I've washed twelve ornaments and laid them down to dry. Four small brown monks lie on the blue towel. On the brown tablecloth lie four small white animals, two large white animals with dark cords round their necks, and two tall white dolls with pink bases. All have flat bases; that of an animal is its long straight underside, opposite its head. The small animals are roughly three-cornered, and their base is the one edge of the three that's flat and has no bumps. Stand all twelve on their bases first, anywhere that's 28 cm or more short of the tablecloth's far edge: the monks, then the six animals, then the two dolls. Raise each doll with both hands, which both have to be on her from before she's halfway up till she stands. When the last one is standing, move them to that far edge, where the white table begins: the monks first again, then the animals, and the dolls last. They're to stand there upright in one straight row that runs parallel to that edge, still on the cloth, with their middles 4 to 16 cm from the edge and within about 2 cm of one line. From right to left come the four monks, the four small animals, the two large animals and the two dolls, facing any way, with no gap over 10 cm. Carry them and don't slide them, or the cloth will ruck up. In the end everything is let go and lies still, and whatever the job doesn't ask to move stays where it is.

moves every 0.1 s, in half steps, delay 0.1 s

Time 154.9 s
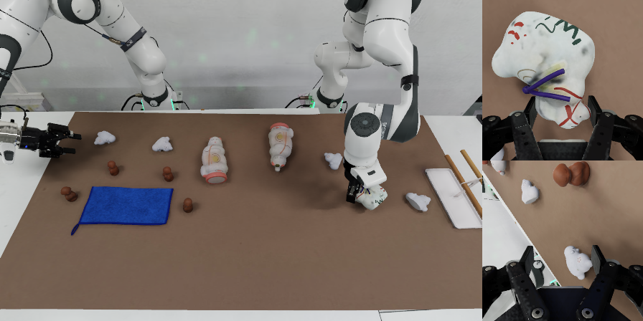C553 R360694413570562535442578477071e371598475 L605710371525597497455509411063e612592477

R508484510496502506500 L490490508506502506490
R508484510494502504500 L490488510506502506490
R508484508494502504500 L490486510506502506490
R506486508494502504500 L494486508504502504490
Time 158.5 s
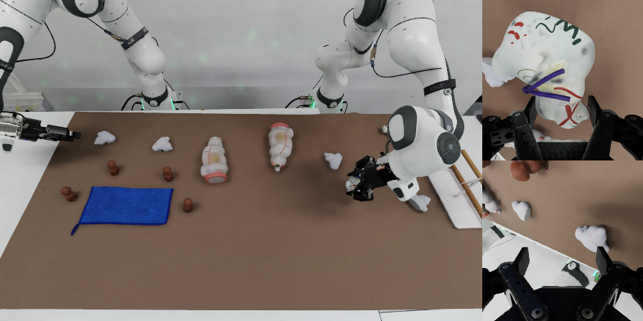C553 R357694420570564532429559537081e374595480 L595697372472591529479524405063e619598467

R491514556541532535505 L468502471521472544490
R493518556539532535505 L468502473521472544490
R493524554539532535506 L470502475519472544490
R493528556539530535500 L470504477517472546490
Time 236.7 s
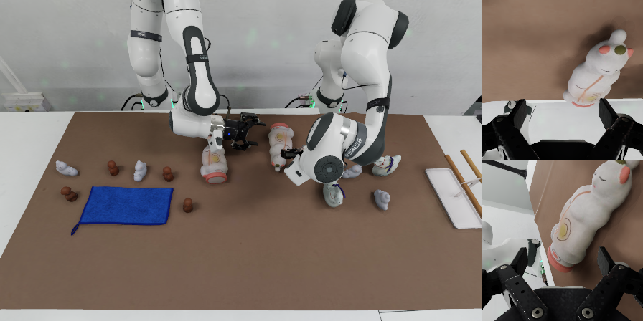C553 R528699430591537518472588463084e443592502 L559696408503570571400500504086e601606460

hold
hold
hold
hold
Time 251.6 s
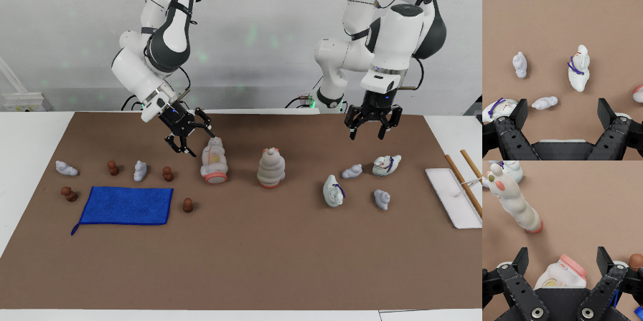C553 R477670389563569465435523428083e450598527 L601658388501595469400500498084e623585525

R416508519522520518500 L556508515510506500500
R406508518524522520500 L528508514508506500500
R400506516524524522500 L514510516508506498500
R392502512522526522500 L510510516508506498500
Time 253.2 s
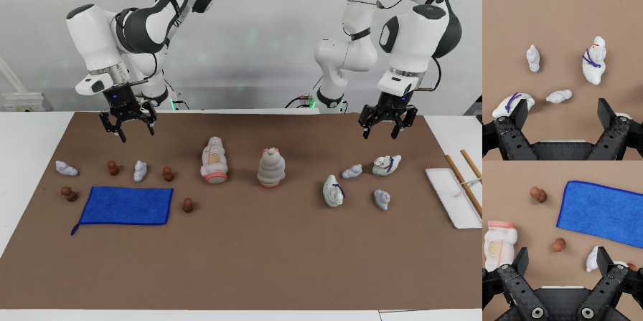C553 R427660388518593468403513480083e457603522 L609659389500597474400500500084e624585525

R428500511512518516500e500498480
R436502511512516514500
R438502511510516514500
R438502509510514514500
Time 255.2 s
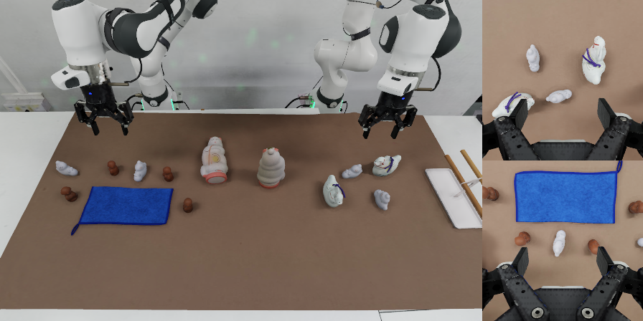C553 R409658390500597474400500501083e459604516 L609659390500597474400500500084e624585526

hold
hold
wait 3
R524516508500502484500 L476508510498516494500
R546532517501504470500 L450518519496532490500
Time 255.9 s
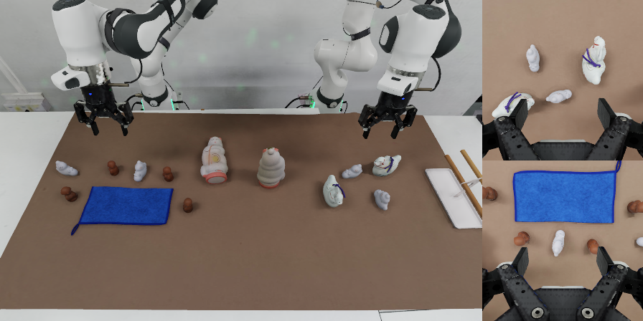C553 R409658390499597475400499501083e459604515 L609659390500597474400500500084e624585526

R566546523501508456500 L428526529492544484500
R578554525499508446500 L417530535490552482500
R584558529499508440500 L417528537490554480500
R588558529501508438500 L421528539490554478500
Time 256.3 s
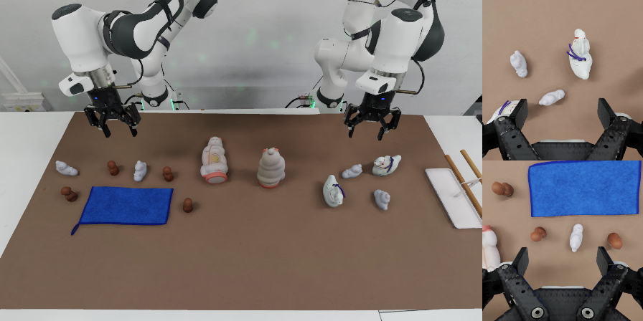C553 R416664393513596477401515506083e459604517 L599663393500596471402506520084e624586528

R588558529503508438500 L425526537490554476500
R590556528505508438500e432450523 L425526535490554476500
R588556525507508436500e428448515 L423526533490554476500
R590554526507508436500 L423524533488554474500
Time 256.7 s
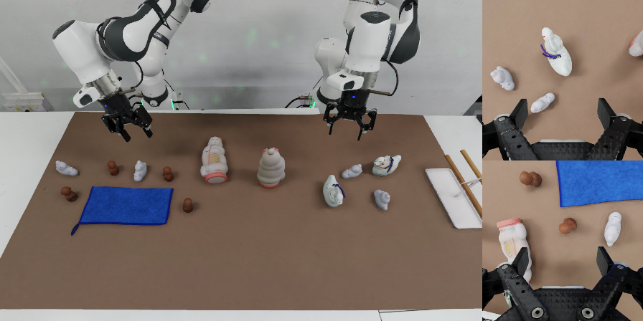C553 R427672398535591479408538511083e455601519 L586668398501594467412516544084e625587531

R588554525509508436500 L423524533488554474500
R586554527511508438500 L421524533490554474500
R586552527513508438500 L423524533490554474500
R586552527513506438500 L423522531490554472500
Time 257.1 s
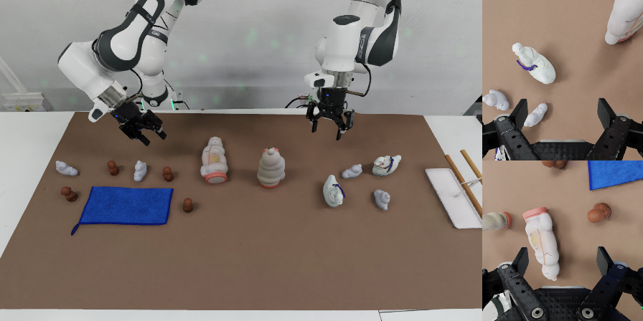C553 R438679402557580482422560517083e448596519 L574672403502593462429528564084e626587531

R586554525513506440500e403446458 L422524529490554472500
R586556525515504440500 L420524527490554472500
R586558525515504440500 L418526525491552470500
R584560523517504440500 L416530523493552470500
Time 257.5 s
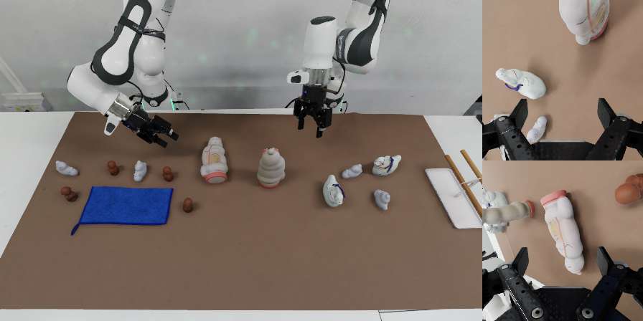C553 R449686407575564487440576525083e439590515 L562676409503590457452539578084e625587531

R582560523517502442505 L414534521493552468500
R582560521517502442505 L410536518495552468500
R560544511511504456505 L408536516495552468500
R538530501507506470500 L406536516495552468500
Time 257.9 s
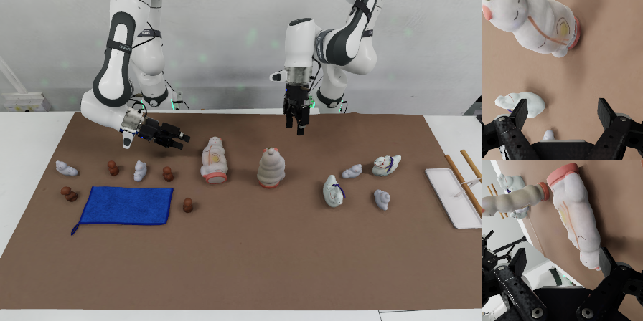C553 R460693412589546493459585533087e426586505 L551680414504588452479548585084e623586529

R518518492502506482500 L404532514495550466500
R510510488498506490500 L402530514495550466500
R508508486496506494500 L400528512495550466500
R508508488496506496500 L400530512495550464500
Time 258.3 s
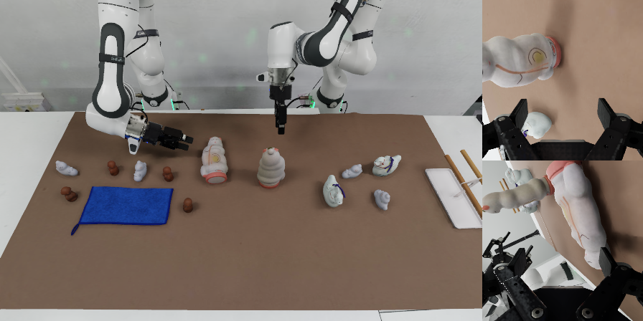C553 R463695412592538495466587536087e417584498 L539685419505585448507551585084e618585525

R508508492498506496500 L400530512495548464500
R506508498 L400530514495546462500
R504508502 L398530514495546462500
R502506504 L398530514495546462500
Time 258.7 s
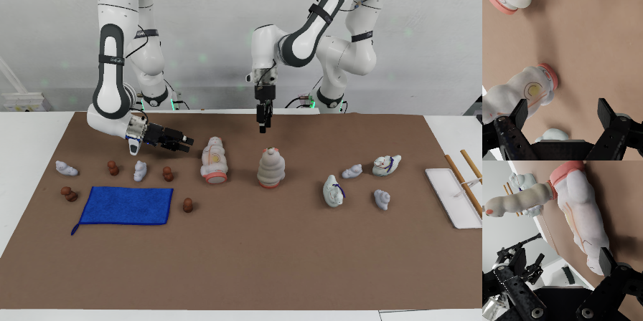C553 R463696411593537492468588535087e416584498 L527689424506583444536551579084e612584519

R500504504 L396532514495546462500
R500502504 L396532514495546460500
L396534514495544460500
L394534514495544460500
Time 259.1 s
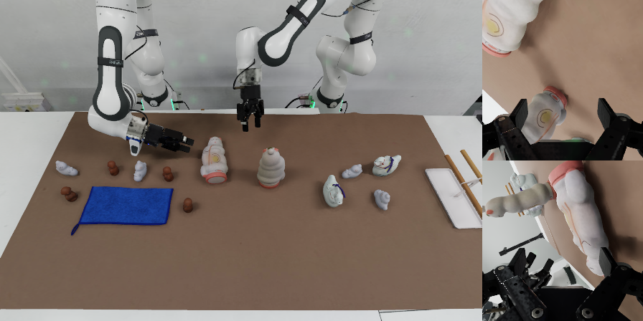C553 R464696411593536492469588536087e415584497 L515694429507580441561544566084e605585512

L394534514495544460500
L392534516495544460500
L392536516493542460500
L392536516493542460500
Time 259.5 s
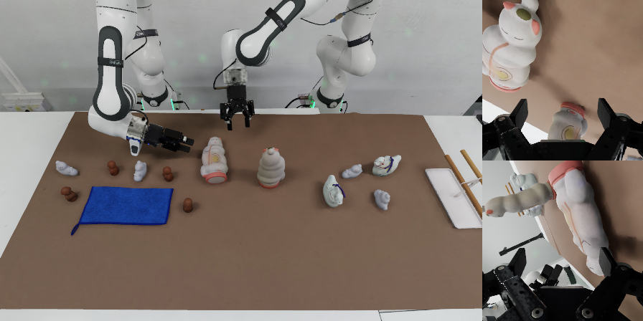C553 R464696411593536492469588536087e415584497 L503698433508577437581531549084e596587504

L416528509495530470500
L420526507496526472500
L426524503494526474500
L426520503494526474500
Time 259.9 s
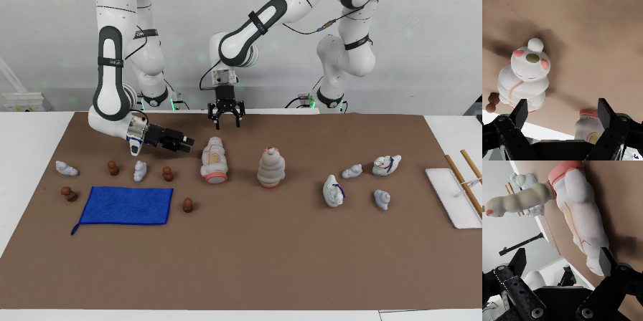C553 R464696411593536492469588536087e415584497 L493702437509575435592519534084e587590498

L440518501494518480500
L444516501494516482500
L448514499494514484500
L450514499494514484500
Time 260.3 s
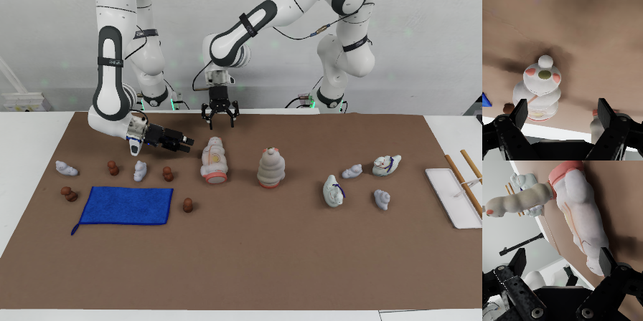C553 R464696411593536492470588536087e415584497 L487704438510574433596510525084e582593495

L454514499494512486500
L456514497496512488500
L458514497496512488500
L458512497494510488500
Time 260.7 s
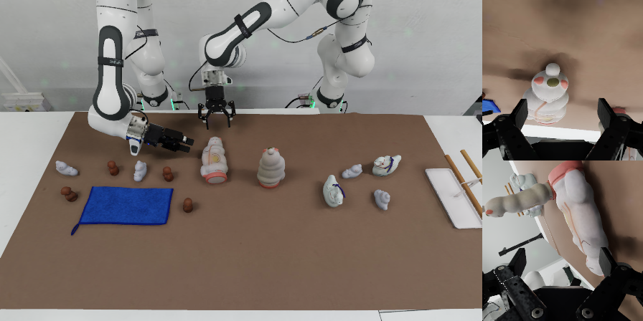C553 R464696411593536492469588535087e415584497 L483705440510573432598505520084e579595494

L460512497494510488500
L464510497494508490500
L470510495496506494500
L474508492496504496500
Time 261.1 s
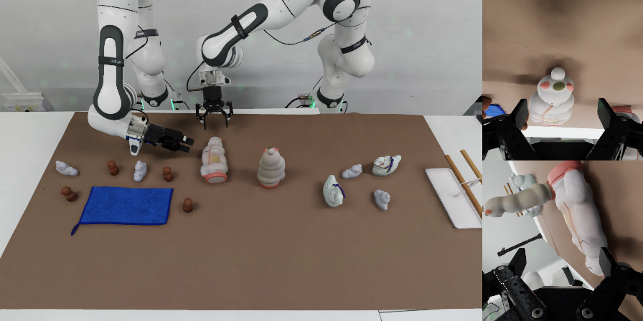C553 R463696411593537491468588535087e416584497 L481706440510572432599501516084e577596493

L476506492496502496500
L476504492496502496500
L478506492496502496500
L480508494
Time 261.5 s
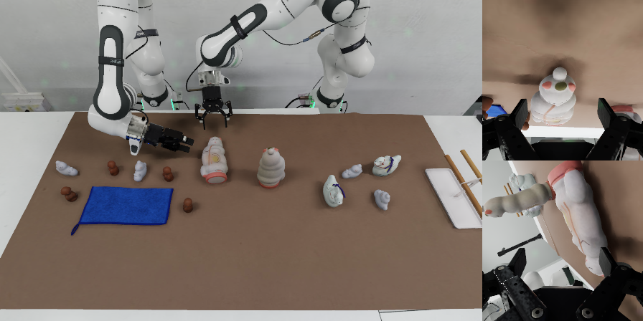C553 R463696411593537491469588535087e416584497 L480705440510572431599501515084e576597493

L484508496
L492506498
hold
L502496498
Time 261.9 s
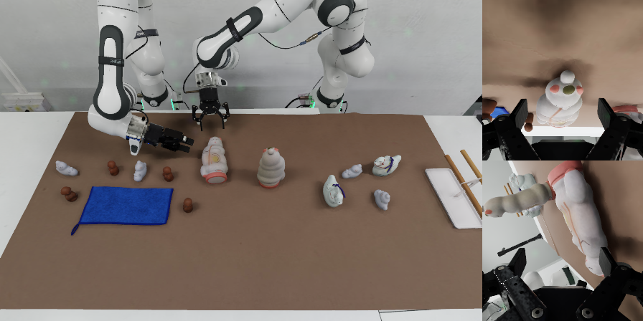C553 R463696411593536491469588535087e416584497 L478707440511571431599499515084e574599491

L504492498
L504494500
L504494500
L506494500
L506494500
L506494500
L506494500
L506496500
L506498502
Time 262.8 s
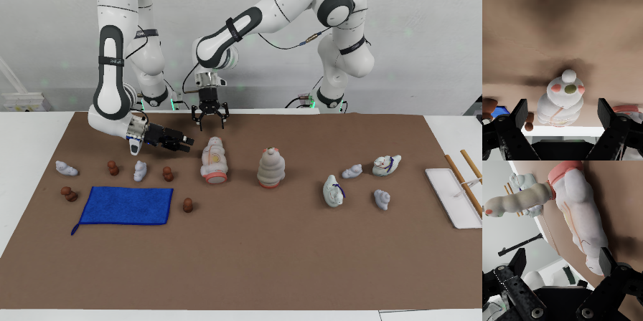C553 R464696411593536492469588535087e416584497 L477707439511571431599500515084e573599491

L506500502
L506502502
L504502502
hold
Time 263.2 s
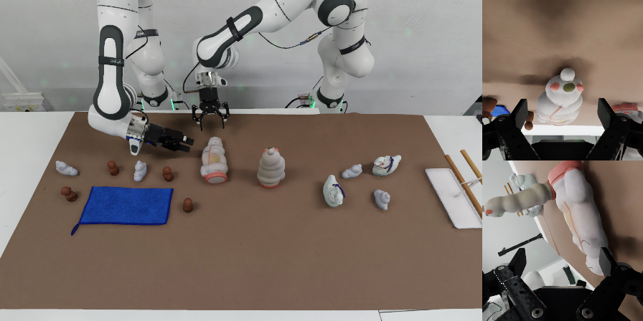C553 R464696411593536492469588535087e416584497 L478706439511571430599499515084e574598492

hold
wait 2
L500518478
L503536456
L503548446
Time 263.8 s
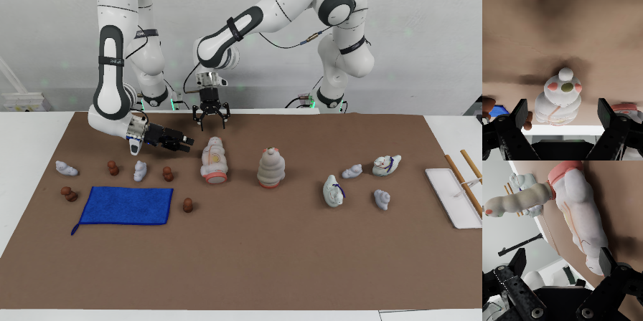C553 R464696411593536492469588535087e416584497 L479707438511571430599499515084e574599491

L501560444
L497562456
L493560466
L488552476
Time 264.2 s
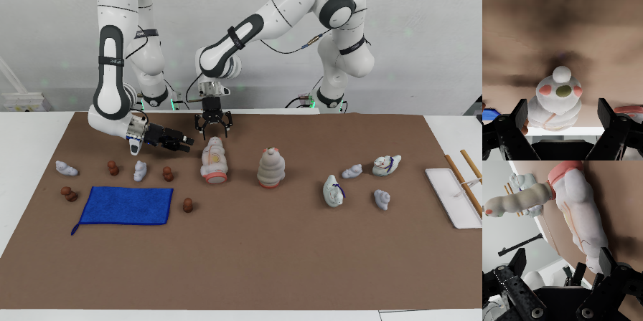C553 R464696411593536492469588535087e416584497 L481712431511570430599498514084e573600489

L486544482
L482532486500498506500
L482524490500496506500
L482518492500496506500
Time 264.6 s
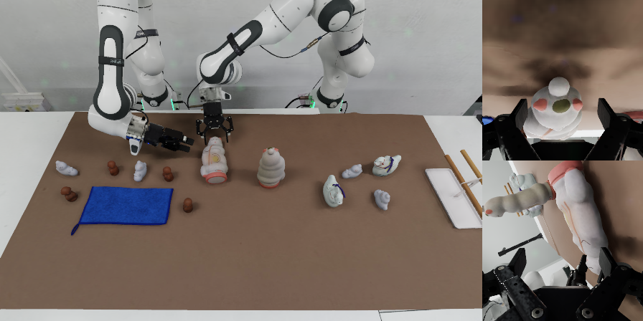C553 R464696411593536492469588535087e416584497 L482716429512570430599497513084e572601487

L482518492502496506500
L482518492502496506460
L482518492502496506460
L482518494502498504460
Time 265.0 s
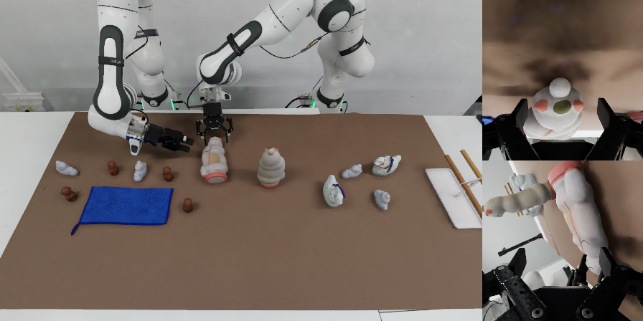C553 R464696411593536492469588535087e416584497 L481716429511570430599498514075e572602487

L488516494502498502460
L492516496502498502460
L494516498502498502460
L496502498510500502460
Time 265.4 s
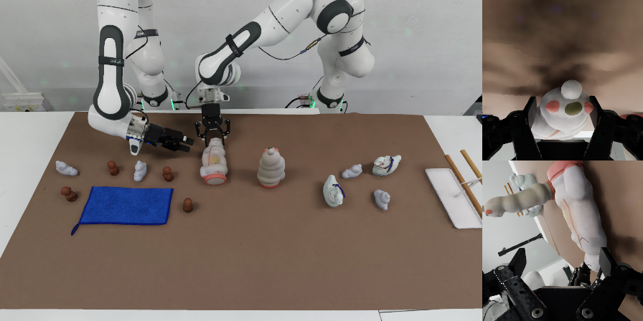C553 R464696411593536492469588535087e416584497 L480716428511570430599500515065e571602486

L498488498520500502490
L500470496532500505490
L502452492542502503490
L506434488544502505490
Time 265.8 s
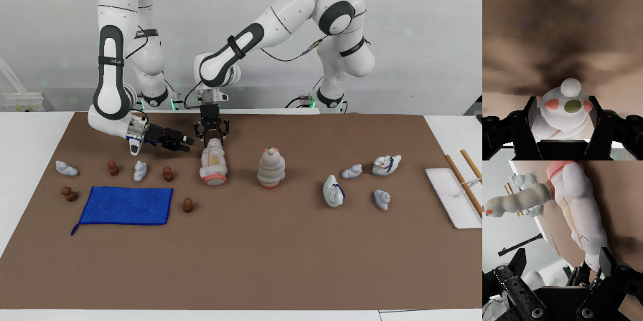C553 R464696411593536492469588535087e416584497 L479716427510577437599501516065e573602484

L510420484542504505490
L512420486538504505490
L512426490532506503490
L510444500520506502490
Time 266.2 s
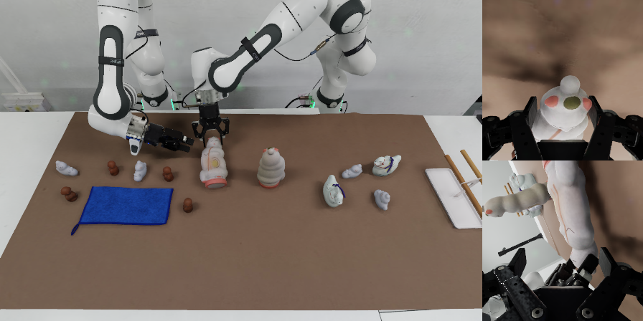C553 R464696411593536492469588535087e416584497 L479709423507589455598500517064e578600482

L508460508512506500490
L506470516506506500490
L506474518504506498490
L506474518504506498490
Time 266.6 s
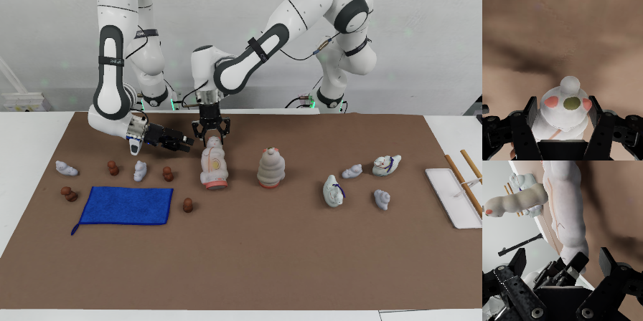C553 R464696411593536492469588535087e416584497 L479706421506592460599501517064e580599481

L506474518504504498490
L506474514
L508478508
L510486504
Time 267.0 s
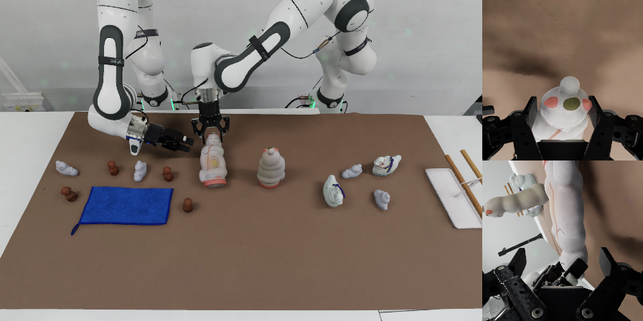C553 R464696411593536491469588536087e416584497 L479704423505593463599500515064e581598482

L510494502
L508502500
L506504500
L504504500
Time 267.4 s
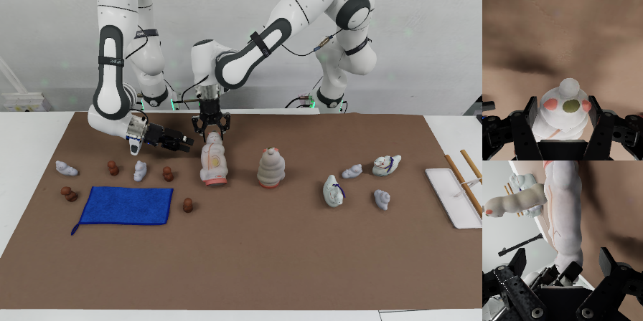C553 R464696411593536491469588536087e416584497 L480702424506592462599500515064e582597483

L504504500
L502504500
L502504500
L502504498
L502504498
L500504498
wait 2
R526512496
R554522495
R578532491
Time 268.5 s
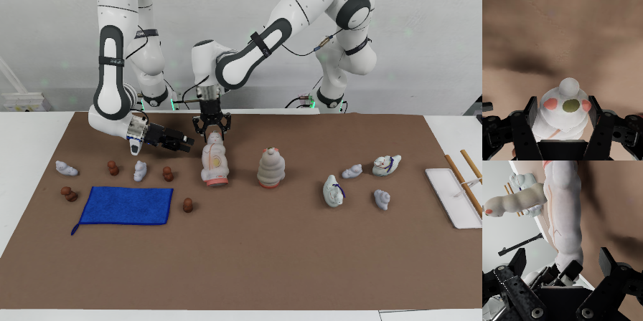C553 R465697411593536492469588536087e415584497 L480703424507592462599499515064e582597483

R592538490
R586536489 L496500500
R574532491
R558526491 L496500500
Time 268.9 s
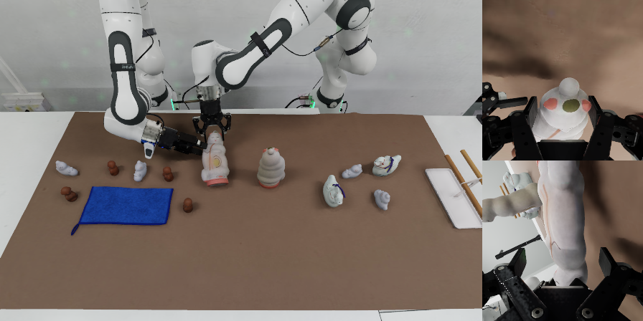C553 R476701411593537492468587537087e411585493 L481703424507592462599499515064e582597483

R546522491
R530516493
R518512494
R512508496
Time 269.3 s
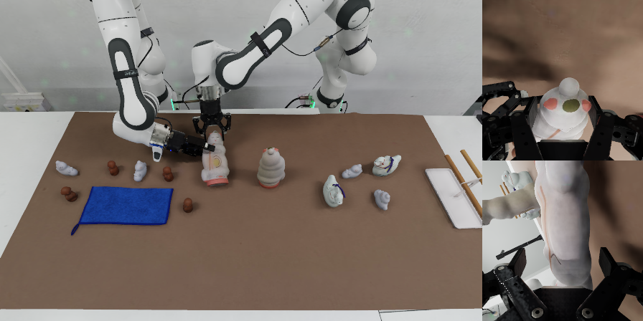C553 R482703410593535492470588537087e406586487 L481703424507592462599499515064e582597483

R508508496494500504500
R508510498494500504460
R508510498494500504460
R508508500496500504460
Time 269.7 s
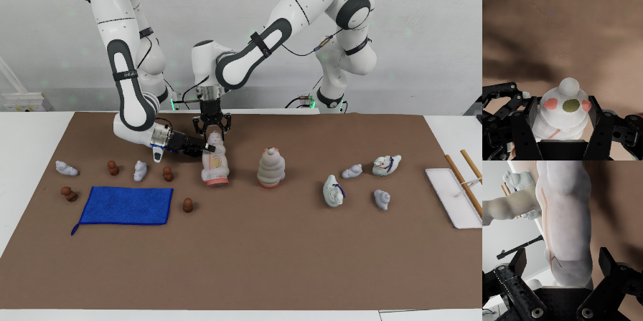C553 R482703409593536492469588536079e405586486 L481703424507592462599499515064e582597483

R508504500498500500460 L496500502
R510494500500498496460 L490500506
R510494500500498496460 L490500506
R508480496508496498460 L486480500506500504490
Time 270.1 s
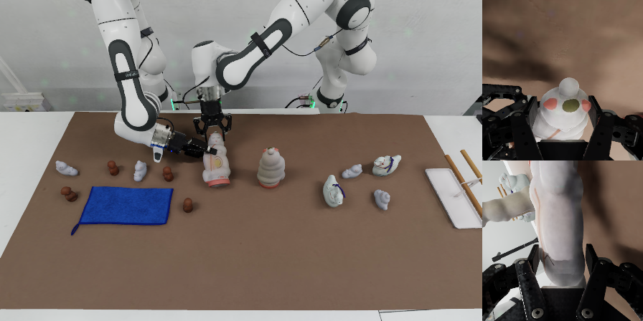C553 R482705409592537491468588535058e405586486 L481703423508592462599499516063e582597483

R506464492514492500490 L484460494514496504490
R502444484530486503490 L478434484528490508490
R496426476542480505490 L470412471538486513490
R496418478546478509490 L471402469544486515490
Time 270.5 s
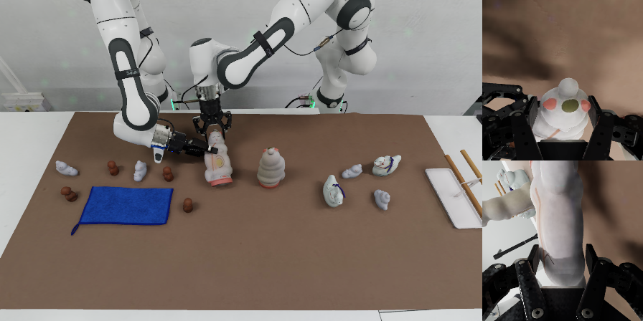C553 R483702409592538498466585540058e405586486 L481698422509595470598498522063e582597483

R498420484548478511490 L472404474548484517490
R502438500550478515490 L480422488550484519490
R506454514552478517490 L484438498550484521490
R514466526552478517490 L492452508550484521490
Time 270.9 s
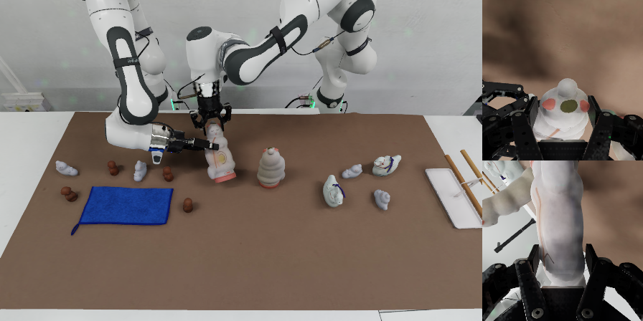C553 R484691407589542517456572554058e403587485 L481684419504600492595499532062e584598480

R519474534552478517490 L500460514550484523490
R527478540552478517490 L510464518550484525490
R531478545552478519490 L516466520548482527490
R537478545552478521490 L524468520546482529490
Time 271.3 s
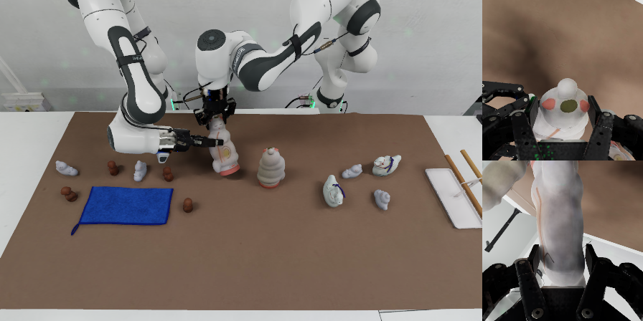C553 R487688412583543536444554563058e399589479 L484678422495598517590497542062e587598477

R541478547552476523490 L530468521543482531490
R545482545552476525490 L536476519539482533490
R547486543552476527490e495548420 L540482517537480533490
R547496535550476529490 L542492507533480533490
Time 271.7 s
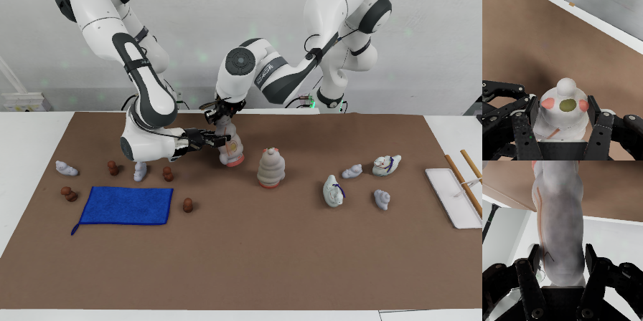C553 R493687419573541554433532567058e397594471 L489674426481590540586496551062e593597476

R546502525546476529490 L540500501529480532490
R534502515536480523490 L528504494522484526490
R526504508530484521490 L520506492516486524490
R518502506526486518490 L512506490512488522490
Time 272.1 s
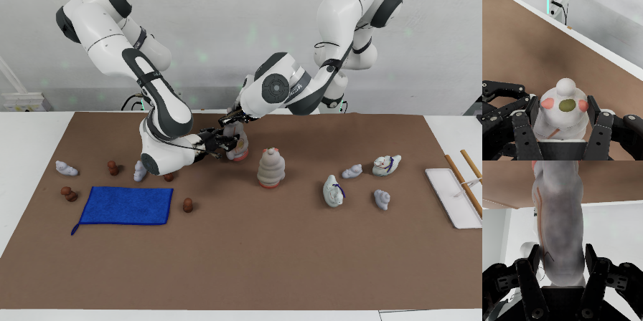C553 R500689423563537568424513564058e397601460 L497675427467579552581495559061e599594477

R510498504520488516490 L504504492508492520490
R504498500514492514490 L498506492502494516490
R500500500508494512490 L494508494498496514490
R498502502504496512490 L490510496496498512490
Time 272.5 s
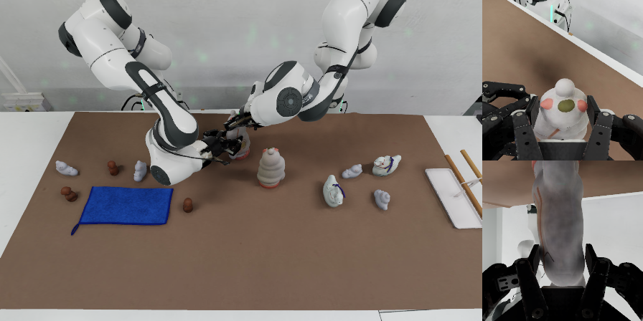C553 R502691423559532574421505561058e398607453 L499676426461574555578495562061e601594477

R498506502502496512490 L490516498496498510490
R498510502502496514490 L490520498496500510490
R498514502502496514490 L490524498496500510490
R498516502502496514490 L490526498496500510490
R498516502502496514490 L490526498496500510490
R498516502502496514490 L488526498496500510490
R498516502502496514490 L488526498496500510490
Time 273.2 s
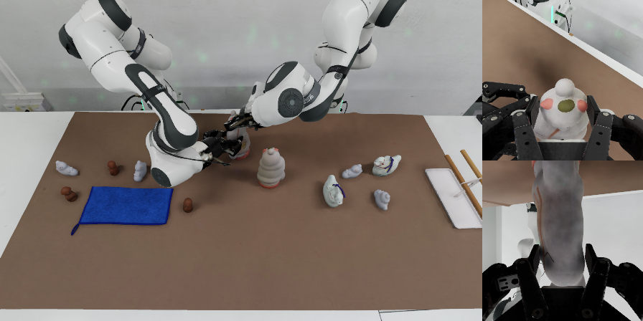C553 R502691423559531574421505561058e398608453 L499676426461573555578495562061e601594477

R498516502500496514490 L488526498496500510490
R498516502500496514490 L488526498496500510490
R498516502500496514490 L488526498496500510490
R498516502500496514490 L488526498496500510490
R498516502500496514490 L488526498496500510490
R498508502500496514519 L488514498496500510519
R498500502500496514519 L488500498496500510519
R498498502500496514519 L488498498496500510519
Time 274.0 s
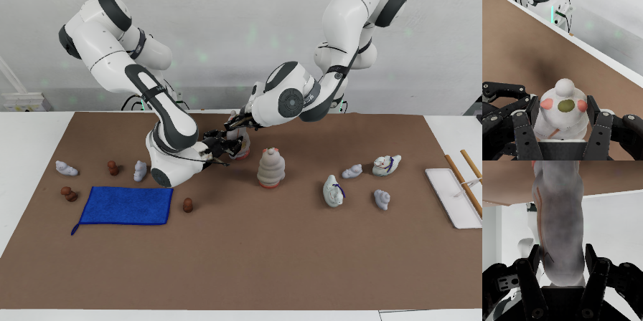C553 R502691423559531574421504561060e398608452 L499676426460573555578495562063e601594477

R496496502500496514514 L492498500496500508513
R488496496500498512500 L504488496496502508500
R482498490498500512500 L512476490498502506500
R478498488498500512500 L518456482498502506500
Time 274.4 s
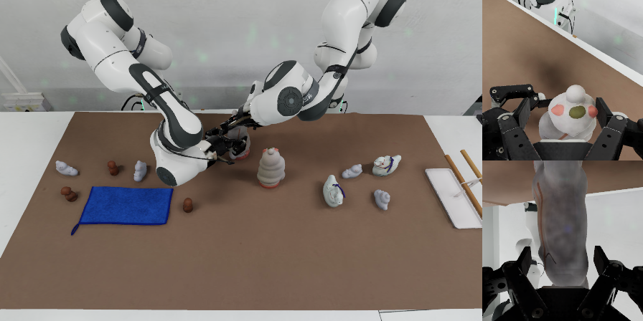C553 R504690425558531576420503560077e399608452 L497675426459573554578497563079e601594477

R478498488498500512500 L526440476
R470486479500500512500 L536424471
R462474473498500510500 L543414467
R462472477498498508500 L536430473
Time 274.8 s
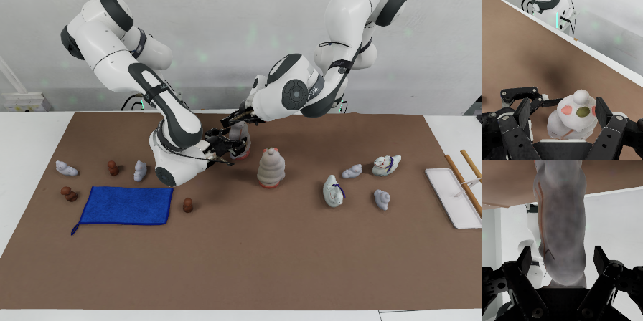C553 R504689423558532575421502561077e399608452 L498667422458573554578500562079e601594477

R448462471498498508500 L528458484
R437454467498500510500 L520484494
R438456473496500510500 L518498500
R420470477494506516500 L518502500
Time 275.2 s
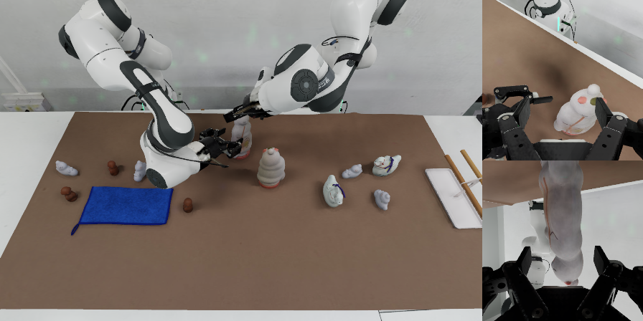C553 R499684417559532574422501562077e397608453 L500660420457573553579501562079e602593478

R406484486492512522500 L518502500
R392492492490516526500 L516502500
R408498504492512524500 L512502500
R404506514492514526500 L506502502
